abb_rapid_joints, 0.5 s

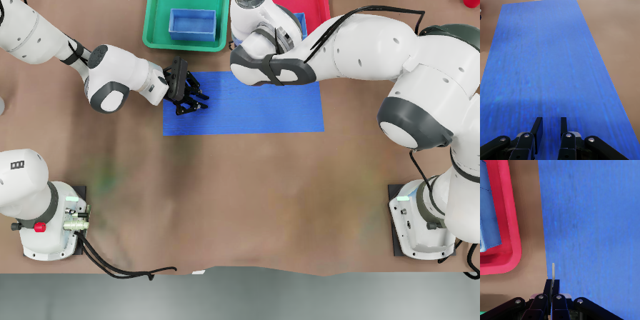R joints 62 30 -12 -109 8 139 138, 403 -30 88, 2 1 -100, -100 2 -2, 5. L joints 16 51 -42 -144 46 196 40, 314 103 17, -7 -69 -72, -99 11 0, 24. Camera -158 -23 1257, 23 1 -97, 0 -100 -1
T_ROB_R: MoveAbsJ [61.8,30.1,-11.9,-108.5,7.7,139.0,137.7], vmax, fine, tool0;
T_ROB_R: g_MoveTo 4.7;
T_ROB_L: MoveAbsJ [15.9,51.3,-42.1,-143.6,46.0,196.3,40.0], vmax, fine, tool0;
T_ROB_L: g_MoveTo 24.0;

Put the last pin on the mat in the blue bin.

T_ROB_R: MoveAbsJ [54.0,29.0,-12.9,-107.0,8.3,134.9,126.7], vmax, fine, tool0;
T_ROB_R: g_MoveTo 0.1;
T_ROB_L: MoveAbsJ [15.9,51.3,-42.1,-143.5,45.9,195.8,39.8], vmax, fine, tool0;
T_ROB_L: g_MoveTo 24.3;
